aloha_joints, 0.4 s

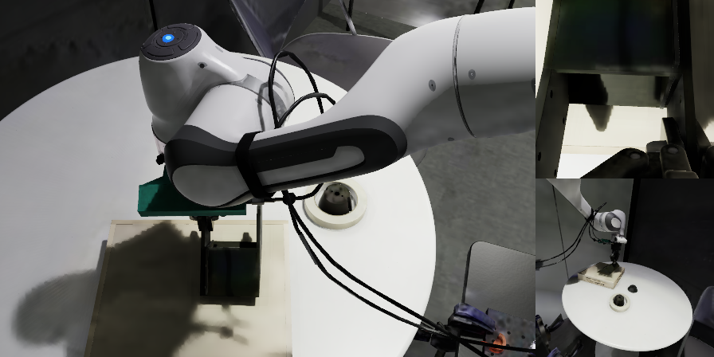R joints 6 19 -10 -100 3 117 70, 636 -34 128, -3 -1 -100, 96 27 -3, 6. Camera 385 450 884, 19 -61 -77, -95 -30 0
[0.107, 0.332, -0.178, -1.740, 0.060, 2.040, 1.222, 0.07]

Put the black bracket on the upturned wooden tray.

[0.106, 0.329, -0.173, -1.797, 0.079, 2.112, 1.215, 0.01]
